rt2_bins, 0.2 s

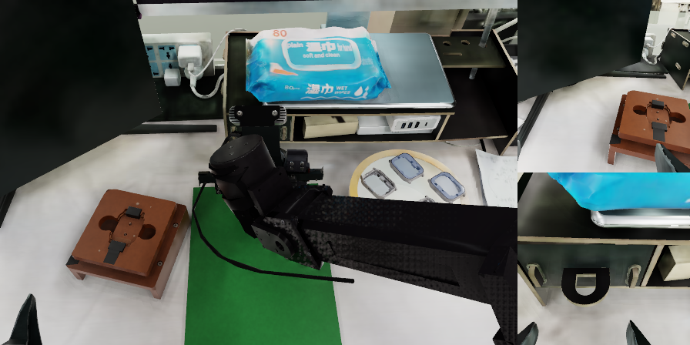R 495 -4 80, 88 -3 -47, -3 -100 0, 55. L 249 298 146, 99 -4 -12, -4 -100 3, 88. Camera 72 19 604, 59 -3 -80, -5 -100 0

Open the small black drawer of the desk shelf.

0 139 125 130 129 132 127 98 128 128 128 128 128 128 0
